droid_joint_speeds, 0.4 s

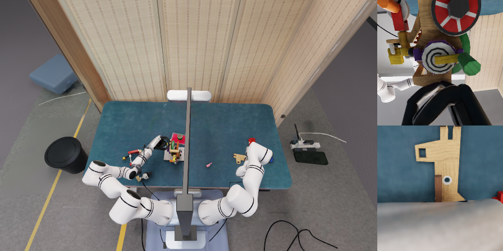R joints 60 -79 -23 -95 0 73 -39, 380 -454 56, 0 0 -100, 97 -22 0, 30, tips -25 95 122, -43 119 146, -35 73 84, -48 74 69, -61 80 56. L joints -41 -81 -10 -90 75 54 -36, 415 99 193, -7 -99 8, 100 -6 5, 0, tips 21 96 104, 51 105 132, 44 73 82, 57 75 69, 70 80 55. Camera -156 -2 1303, 54 -1 -84, -1 -100 1

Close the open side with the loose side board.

[-0.07, -0.17, 0.00, 0.22, 0.00, -0.03, 0.01, 0.72, 0.000, 0.000, 0.000, 0.000, 0.000, 0.000, 0.000, 0.000, 0.000, 0.000, 0.000, 0.000, 0.000, 0.000, 0.000, 0.00, 0.00, 0.00, 0.00, 0.00, 0.00, 0.00, 1.00, 0.000, 0.000, 0.000, 0.000, 0.000, 0.000, 0.000, 0.000, 0.000, 0.000, 0.000, 0.000, 0.000, 0.000, 0.000]
